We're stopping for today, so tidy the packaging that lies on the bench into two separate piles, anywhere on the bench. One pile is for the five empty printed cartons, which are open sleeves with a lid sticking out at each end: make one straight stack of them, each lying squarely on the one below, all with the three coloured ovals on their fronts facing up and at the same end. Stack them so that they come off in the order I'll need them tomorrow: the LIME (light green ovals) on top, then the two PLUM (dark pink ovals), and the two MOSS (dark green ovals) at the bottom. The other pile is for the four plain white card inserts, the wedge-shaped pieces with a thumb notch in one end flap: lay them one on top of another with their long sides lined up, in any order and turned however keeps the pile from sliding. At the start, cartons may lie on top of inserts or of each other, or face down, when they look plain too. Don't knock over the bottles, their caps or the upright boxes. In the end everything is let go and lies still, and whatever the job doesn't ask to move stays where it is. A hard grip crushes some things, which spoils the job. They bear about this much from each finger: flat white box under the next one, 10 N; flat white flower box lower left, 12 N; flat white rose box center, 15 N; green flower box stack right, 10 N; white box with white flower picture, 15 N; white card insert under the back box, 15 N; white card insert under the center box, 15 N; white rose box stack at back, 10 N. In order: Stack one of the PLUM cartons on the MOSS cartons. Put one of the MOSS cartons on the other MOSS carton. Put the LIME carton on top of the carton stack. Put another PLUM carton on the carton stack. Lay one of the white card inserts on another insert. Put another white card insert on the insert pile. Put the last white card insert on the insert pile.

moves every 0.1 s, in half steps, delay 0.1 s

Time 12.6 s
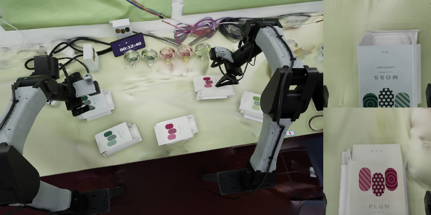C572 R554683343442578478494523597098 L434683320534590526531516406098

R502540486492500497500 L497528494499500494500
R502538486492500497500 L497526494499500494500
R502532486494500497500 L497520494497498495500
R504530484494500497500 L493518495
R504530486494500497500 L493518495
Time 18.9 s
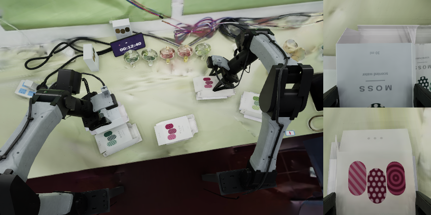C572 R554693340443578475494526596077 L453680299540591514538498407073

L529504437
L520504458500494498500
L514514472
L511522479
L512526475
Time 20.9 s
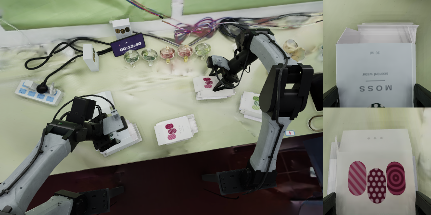C572 R554693340443578475494526596077 L459688286540590516540499408073

hold
R501486508506500501500 L503494508502500500525
R499472518510500501500 L505484519506500499525
R500454514510500501500 L501462518506498499512
R501444508508500501500 L500438516508498499500
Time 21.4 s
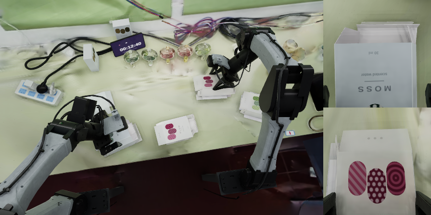C572 R554691341443578476494525597077 L459689286540591515540498408097

R488438486504498501500 L478420515510488501500
R474430472504494501500 L457410518514478504500
R453440457506492501500 L438408522518472504500
R439454447508492501500 L431412529519470507500
R432472438506494503500 L427416528519470507500
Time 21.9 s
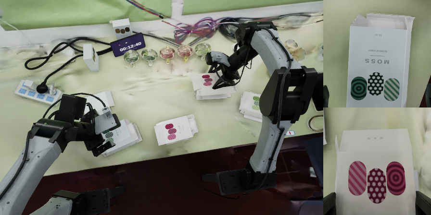C572 R550682337444579475490524597077 L453679285535592518549498413097

R454484453 L450434525518480504500
R454486453499498504500 L448432523517480506500
R448486450501498504500 L441426520517478506500
R434482438503496505500 L426416524519472509500
R450480453 L446428523519480507500
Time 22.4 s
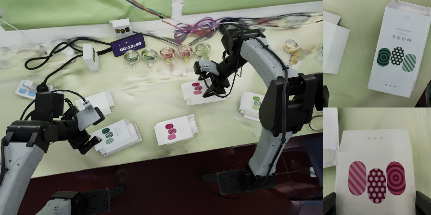C572 R537681327446580473484522596077 L440669287527592527564504423097

R452480453503500505500 L449432519517482506500
R448484450503500505500 L445432515515482506500
R436484435502498502500 L433422517519478509500
R453484449 L451434515517486508500
R456484451499500504500 L456438512517486508500
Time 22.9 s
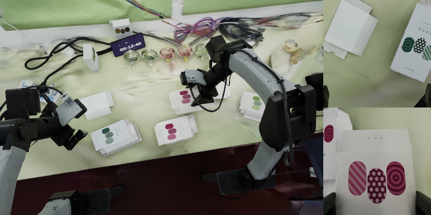C572 R527679318446580474480518596077 L431662289520592534573509432097

R450488451499500504500 L454438510515486508500
R438488437502498502500 L444432510517482508500
R455488449 L458442508515488508500
R459486450500500502500 L463446507513490508500
R455490449500500502500 L463446505511490508500
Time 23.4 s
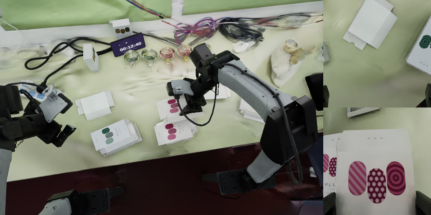C572 R516677310446580474477515596077 L423656291514591539579514440097

R442492437500498502500 L454440508513488508500
R462492452 L467452507511492508500
R464492455500500500500 L469460506509492507500
R458492452502500500500 L469462504507492507500
R444492438504496501500 L465456505509490507500
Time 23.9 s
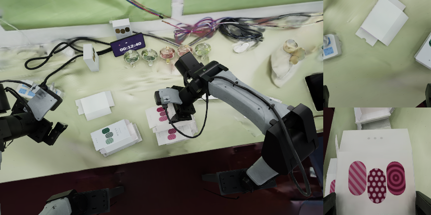C572 R505676301446580473473513595077 L418651291509590543582517446097

R464494453 L473460506509492505500
R468494457502502498500 L475462505509494505500
R462496456502502498500 L475464503507494505500
R448494442504498499500 L473462502507494505500
R466494457 L479466503507496505500
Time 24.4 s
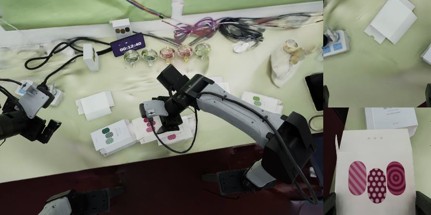C572 R493674289447580472467511594077 L414647292505589544585519451097

R465492463504502499500 L481468503507496505500
R457490464506502501500 L482468501507496505500
R440486449508498501500 L480466501507496507500
R456486466 L484468502507496507500
R453486473506502503500 L484470502507498505500
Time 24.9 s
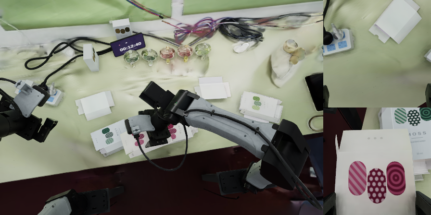C572 R483673278448581472463509593077 L412646292504589545586520453097

R447492472506502501500 L486472500505498505500
R439494463506500501500 L486470500507498505500
R450502471 L488470502507498505500
R459508478504502499500 L488472500507498505500
R464508485 L488472500507498505500
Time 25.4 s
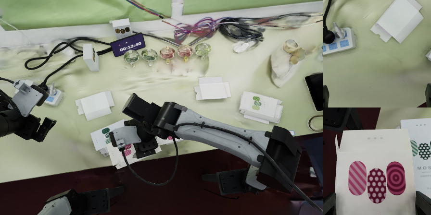C572 R475671271448581473461506592077 L411646292503589545586521454097

R464504485504500499500 L490472501507498505500
R467504487 L490472501507498505500
R473506492 L490472501507498505500
R479508491 L492478499506500503500
R481508491502502498500 L496486497
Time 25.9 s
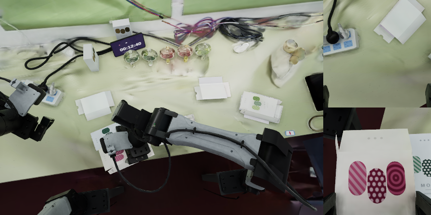C572 R469670268448581473460505592077 L410644293502588547586522455097

R481508493 L498492498
R481508493 L502494500
R482508496502500500500 L502496498
R486508498 L502496498
R488508502
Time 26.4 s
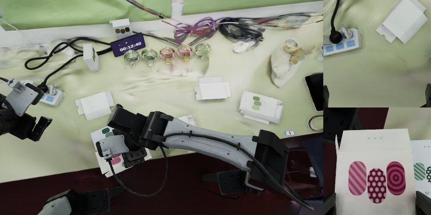C572 R467670265449581473460505591077 L410643293501588547586524455097

R490508503
R490508503
R490508503
R490508503
R494506503
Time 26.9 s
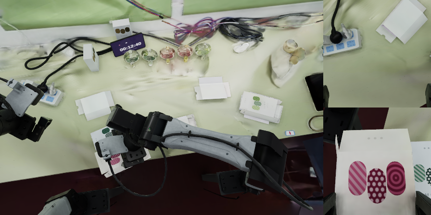C572 R466670265448581473459504591077 L410642292501588548586524455097

R495504503
hold
hold
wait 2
R489502523
R478506543
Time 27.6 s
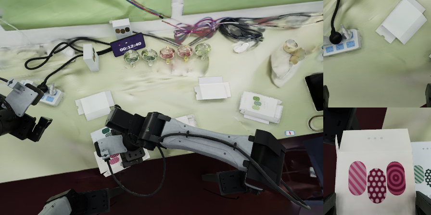C572 R465671266448581474460503592077 L410642293501588548586523455097

R470510567
R475516575
R477512578
R487506553
R491512537500494502500
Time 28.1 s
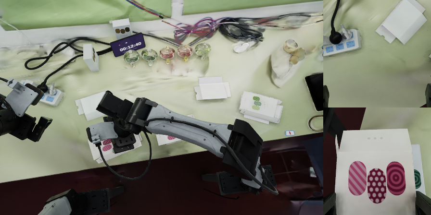C572 R458673278449582476461503592077 L410642293501588548586523455097

R494516527498494500500
R496522528498494500500
R500524526
R505518523
R506514517
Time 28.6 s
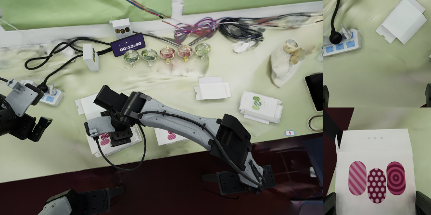C572 R455677282449583475460503591077 L410642293501588548586523455097

R507512511
R507516509
R509522507
R513530506494498497500
R518532504495498495500
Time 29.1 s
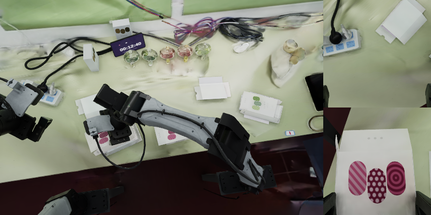C572 R453677283447581476459500591077 L410642293501588548586523455097

R520530503493498495500
R520526503495498495500
R520524505495498495500
R520524505495500495500
R520524505495500495500
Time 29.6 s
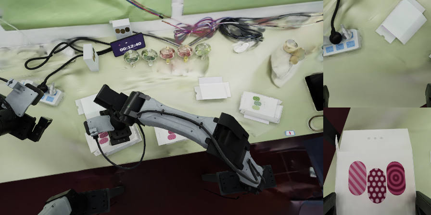C572 R454679283448582476459501591077 L410642293501588548586523455097

R516518504495500495500
R508506501
R504504499
R503504496
R502504498
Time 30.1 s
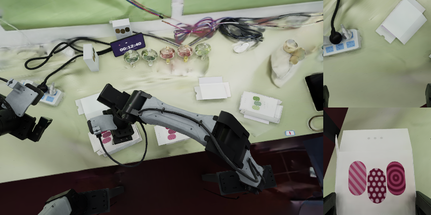C572 R455681284448582474459503591077 L410642293501588548586523455097

R502502498
hold
hold
hold
R500496502502500502522
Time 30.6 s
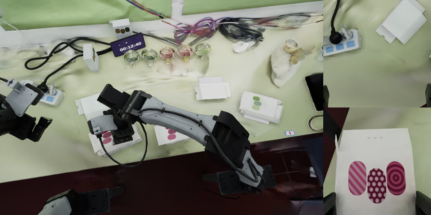C572 R456681284449582473459504591077 L410642293501588548586523455097

R500490502502500502522
R500468502502500502511
R502446502
R517426510505506505500
R531414521511510510500
